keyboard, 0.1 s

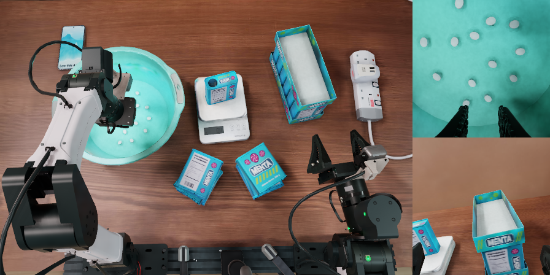R 261 707 222, -18 2 98, 96 22 17, 88. L -222 810 308, 3 99 14, 100 -1 -9, 22. Camera 903, -2 95 30, 100 2 0

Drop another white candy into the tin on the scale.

L> a1 f5 s1 k1
